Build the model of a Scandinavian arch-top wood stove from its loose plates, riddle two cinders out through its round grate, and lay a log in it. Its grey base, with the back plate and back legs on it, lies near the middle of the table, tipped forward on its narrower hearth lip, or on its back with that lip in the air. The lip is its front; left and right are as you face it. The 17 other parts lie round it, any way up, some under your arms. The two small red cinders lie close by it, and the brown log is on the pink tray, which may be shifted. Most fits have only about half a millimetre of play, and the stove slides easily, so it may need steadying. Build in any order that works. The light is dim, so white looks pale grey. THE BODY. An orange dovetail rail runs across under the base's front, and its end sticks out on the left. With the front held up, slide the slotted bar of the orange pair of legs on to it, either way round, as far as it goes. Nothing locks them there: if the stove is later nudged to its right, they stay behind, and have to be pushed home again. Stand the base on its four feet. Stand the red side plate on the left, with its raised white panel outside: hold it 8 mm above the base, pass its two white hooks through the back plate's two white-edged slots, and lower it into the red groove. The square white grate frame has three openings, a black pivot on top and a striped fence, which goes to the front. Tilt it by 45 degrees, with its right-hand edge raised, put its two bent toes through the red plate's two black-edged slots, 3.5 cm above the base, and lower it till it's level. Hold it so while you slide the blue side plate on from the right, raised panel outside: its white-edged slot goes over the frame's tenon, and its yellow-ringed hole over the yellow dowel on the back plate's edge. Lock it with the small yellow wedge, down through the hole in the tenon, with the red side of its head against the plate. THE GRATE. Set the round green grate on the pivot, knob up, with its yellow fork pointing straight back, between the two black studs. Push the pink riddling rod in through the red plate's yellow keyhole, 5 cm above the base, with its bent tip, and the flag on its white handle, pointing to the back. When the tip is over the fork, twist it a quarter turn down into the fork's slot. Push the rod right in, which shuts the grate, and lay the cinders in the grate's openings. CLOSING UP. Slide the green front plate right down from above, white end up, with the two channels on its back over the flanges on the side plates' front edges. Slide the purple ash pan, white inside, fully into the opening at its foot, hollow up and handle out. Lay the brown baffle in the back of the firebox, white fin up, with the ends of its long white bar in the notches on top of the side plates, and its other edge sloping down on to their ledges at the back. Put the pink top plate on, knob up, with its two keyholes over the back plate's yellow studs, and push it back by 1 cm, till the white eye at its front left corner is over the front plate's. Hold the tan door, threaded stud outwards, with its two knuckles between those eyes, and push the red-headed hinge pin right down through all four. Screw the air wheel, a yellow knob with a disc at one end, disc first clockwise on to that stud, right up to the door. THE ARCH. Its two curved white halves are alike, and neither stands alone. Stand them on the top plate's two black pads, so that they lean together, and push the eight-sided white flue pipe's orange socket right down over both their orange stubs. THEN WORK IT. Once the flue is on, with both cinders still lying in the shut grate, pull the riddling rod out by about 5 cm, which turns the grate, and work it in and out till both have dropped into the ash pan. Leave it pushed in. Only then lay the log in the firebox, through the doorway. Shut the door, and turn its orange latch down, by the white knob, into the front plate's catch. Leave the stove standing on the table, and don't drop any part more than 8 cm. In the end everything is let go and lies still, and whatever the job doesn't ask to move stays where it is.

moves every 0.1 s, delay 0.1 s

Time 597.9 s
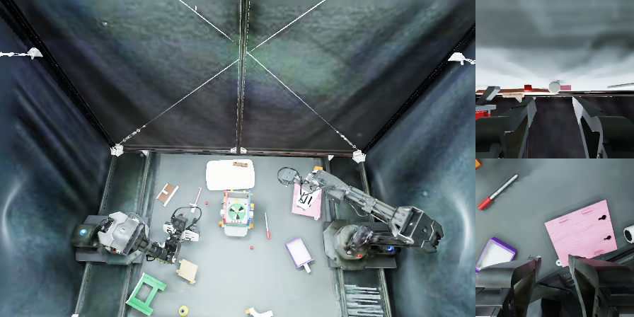C564 R571779338498600499448498415031 L454813337527543586405499530041

L501508510
L501506509
L502505509
L502504508
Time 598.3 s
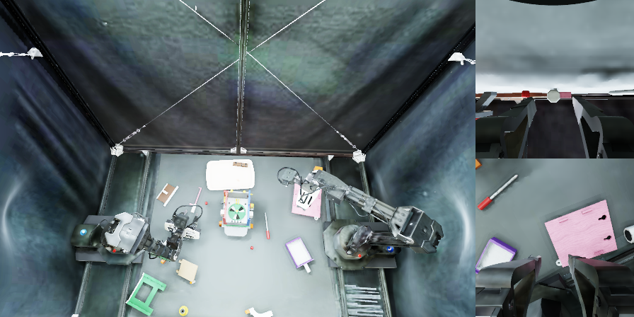C564 R571779338498600499448498415031 L455815340527543586405498530041

L501504509
L502504509
L501504509
L501502506
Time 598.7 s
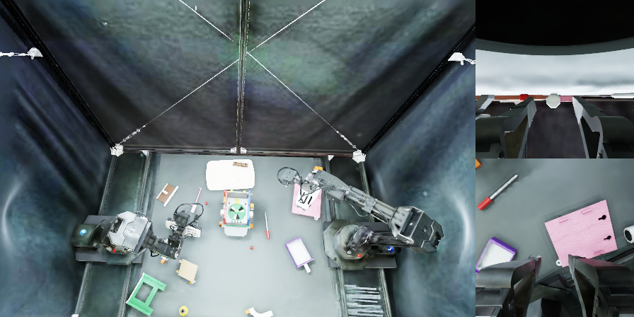C564 R571779338498600499448498415031 L455817342527543586405498530041

L501501504
L501500502
L501500501499499499500
hold
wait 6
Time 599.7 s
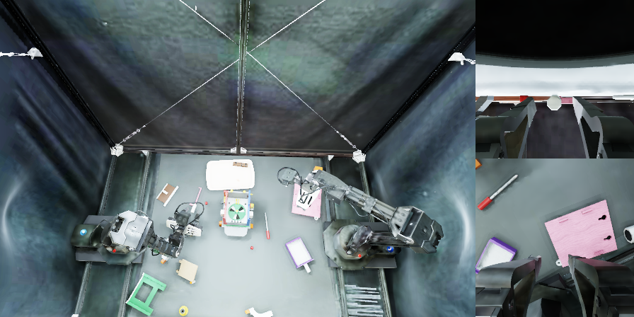C564 R571779338498600499448498415031 L456817343526544586405499530041

hold
hold
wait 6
L499500500500500500460
L499500500500500500460
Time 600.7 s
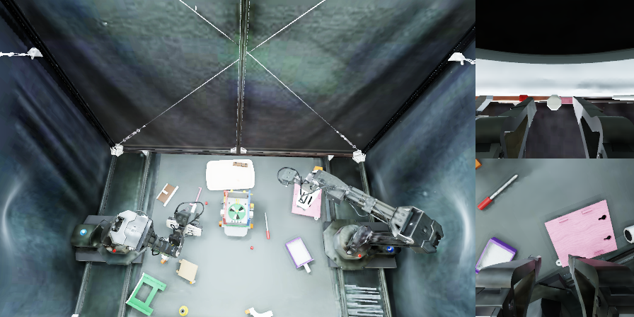C564 R571779338498600499448498415031 L456817343526544586404499530033

L499500500500500500474
L500500500500501501486
L499500500500501501486
L499500500500500500486
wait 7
L500494500
L500487500
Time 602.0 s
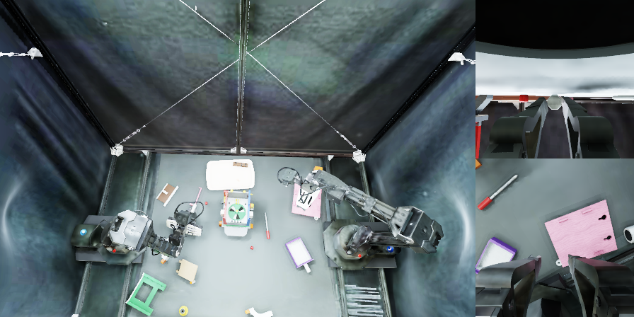C564 R571779338498600499448498415031 L456816343526544586404500529015

L501481501501504501490
L500479502501508501490
L500482503501515500490
L500487504501522500490
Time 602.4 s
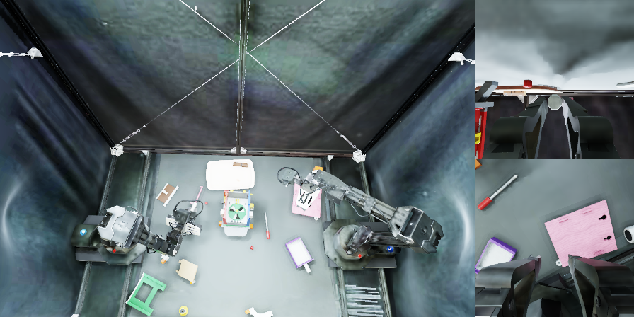C564 R571779338498600499448498415031 L457810343534544583407501538014

L500490505502525501490
L500491505502526501490
L500491505502526501490
L501491504501526500490
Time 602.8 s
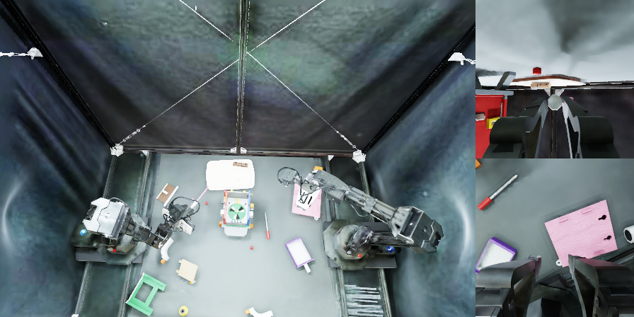C564 R571779338498600499448498415031 L459805345558542570423501564014

L501492503501525501490
L500493502501524501490
L500494501501522501490
L500496500502521501490
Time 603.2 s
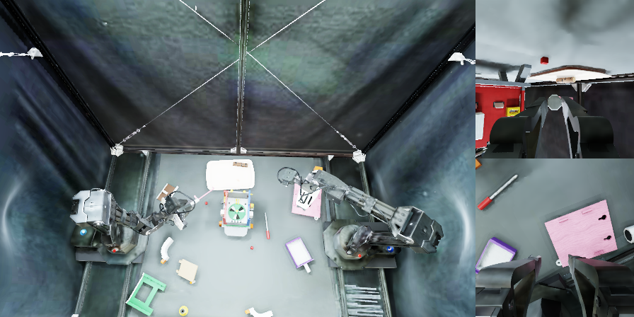C564 R571779338498600499448498415031 L460802347576540551444501583014

L501496499502520501490
L500496499501519501490
L500496499501519501490
L500496500501519501490
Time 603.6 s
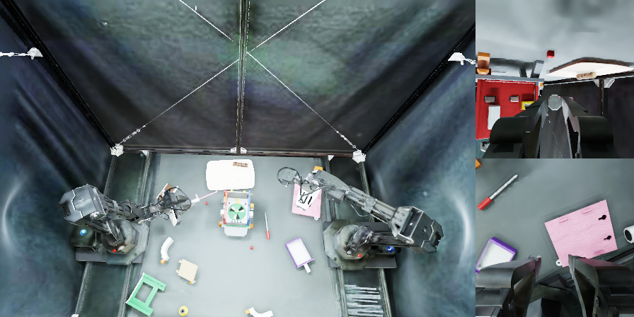C564 R571779338498600499448498415031 L460800347585540535461501592014

L503493502502521500490
L504491504503522500490
L503491504503520499490
L503492503502519499490
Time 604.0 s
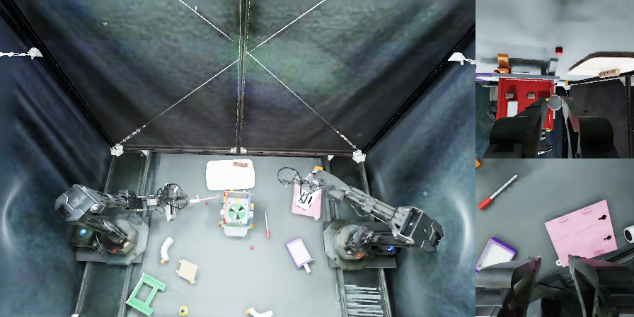C564 R571779338498600499448498415031 L461797347591540512487500599014

L503494503501516499490
L502496505501513500490
L502497504501510500490
L502497505501507499490
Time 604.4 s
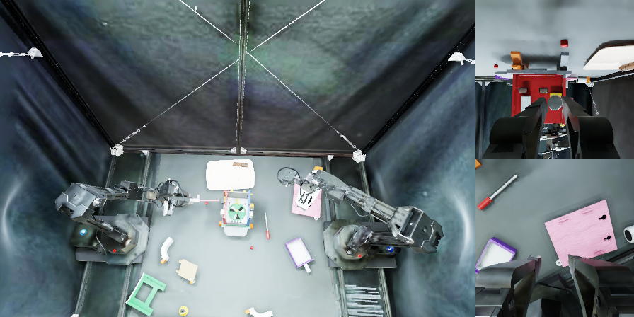C564 R571779338498600499448498415031 L462796347592539498503499600015

L502498504501504499490
L501499505
L502500505
L502499506
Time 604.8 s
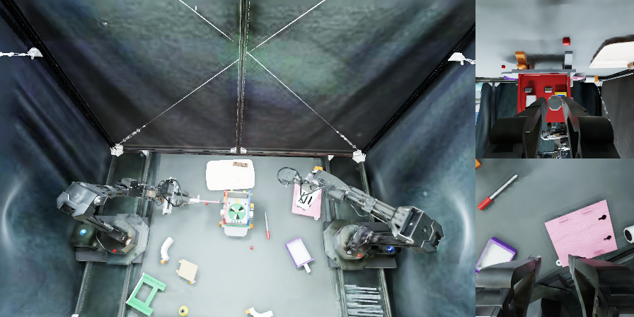C564 R571779338498600499448498415031 L462795346592539493508498600015

L502499505
L502499505
L502499505
L502499505
L502499505
L501500504
L500501503
L500500502
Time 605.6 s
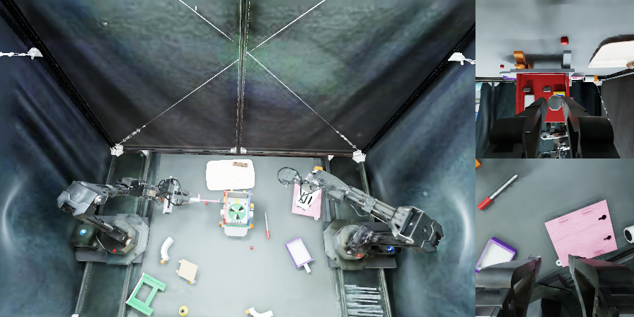C564 R571779338498600499448498415031 L463795347592539493508498600015

L501499502
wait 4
R497501500503498503507
R495502500506497505507
R492501499509495509500
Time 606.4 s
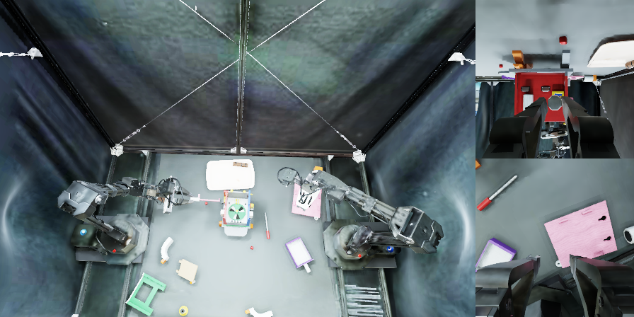C564 R571779339497600501448499415035 L463795348592539493508498600015

R488501496511493511500
R485502496514492514500
R483503495515490516500
R481503495515490518500
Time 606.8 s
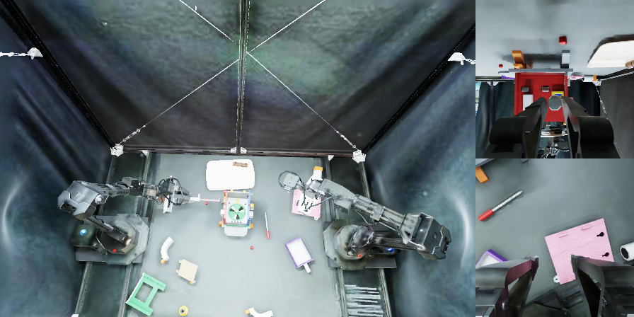C564 R567780338480597516455505411037 L463795348592539493508498600015

R480504494515490519500
R478504494514490520509
R478504493514489520509
R477504493513489520505
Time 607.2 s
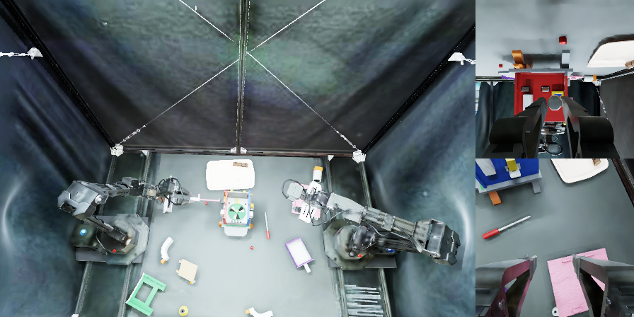C564 R561782337459587527463511408043 L463795348592539493508498600015

R475505492513488520500
R473506491511488520500
R471506490510488521500
R469507488508487521500
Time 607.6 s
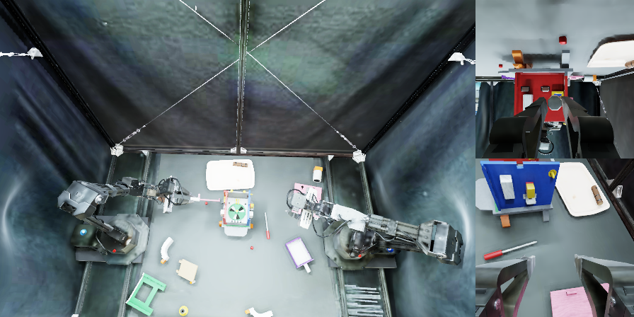C564 R552783334433567533472518406046 L463795348592539493508498600015

R467508487506486521500
R465508486502486521500
R464509485500486521500
R466510487496488521500
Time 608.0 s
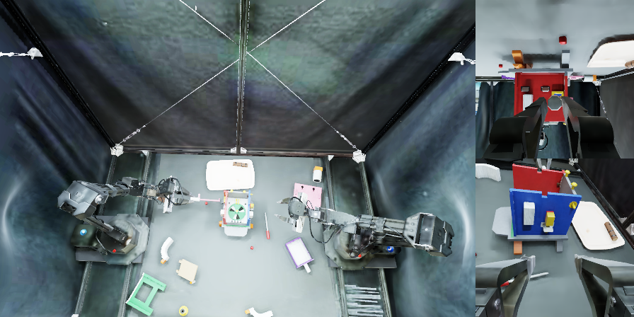C564 R541786330414546523483517403046 L463795348592539493508498600015

R468510487493489521500
R474507490492491519492
R478505491492492516492
R482502495493494513495
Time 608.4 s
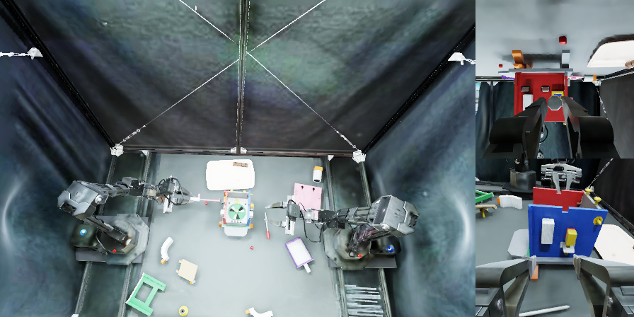C564 R531789326404527510492506401039 L463795348592539493508498600015

R485501496494495511500
R490500497495497508500
R492499498496498507500
R495499499497499504500
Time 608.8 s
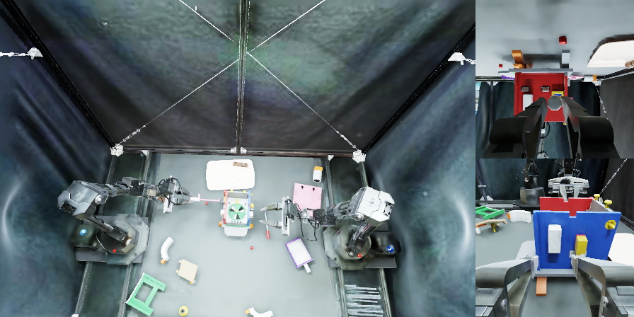C564 R528790325402518504496500400038 L463795348592539493508498600015

R497498500499499503500
R499498500
R499497501
R499497501
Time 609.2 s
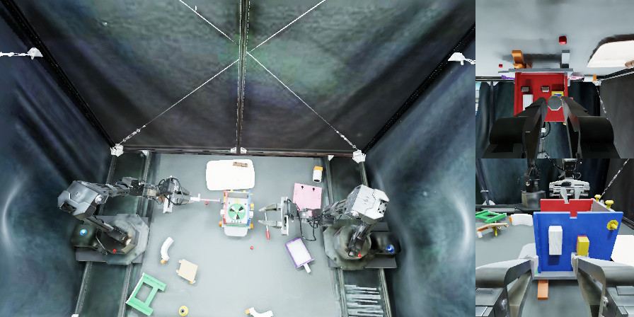C564 R527790325401516503496499400038 L463795348592539493508498600015

hold
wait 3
R499498500
hold
hold
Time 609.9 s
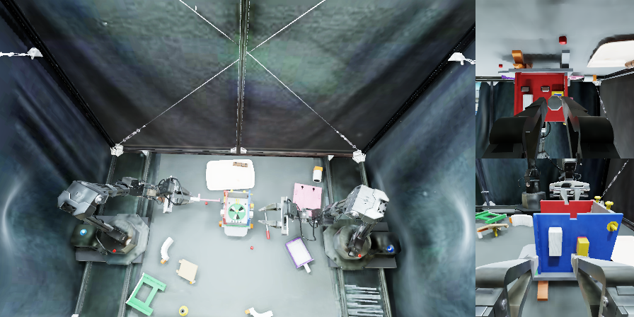C564 R527789325401516503496499400038 L463795348592539493508498600015

hold
R493501499
R487503499
R485503497
R487504495
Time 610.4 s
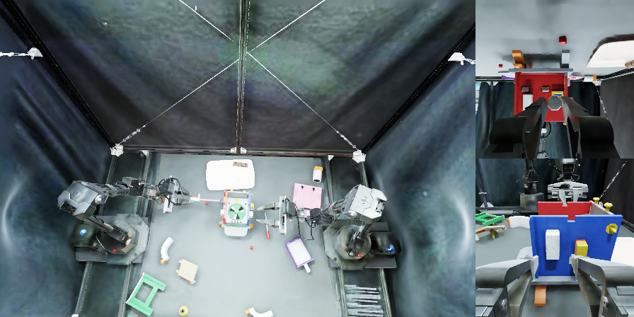C564 R524789325401515504496499400038 L463795348592539493508498600015

R488503496
R490502497
R491502497
R491503497
